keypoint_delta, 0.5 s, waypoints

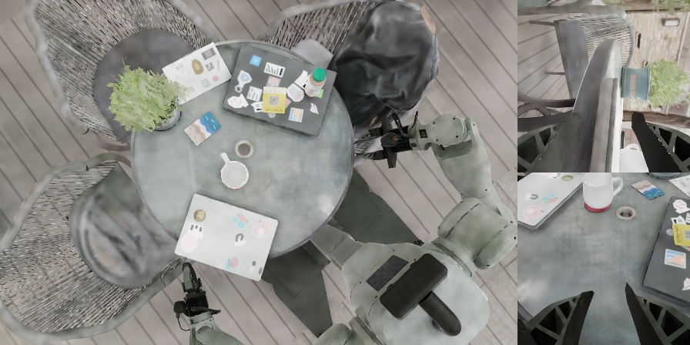R 300 1042 134, -73 67 -10, -13 0 99, 35. L -250 1211 -255, -30 20 93, -6 -98 19, 49. Camera 1230, 0 100 6, 100 0 0

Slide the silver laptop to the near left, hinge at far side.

R500500500501500496499500505 L469495552510497504508506501
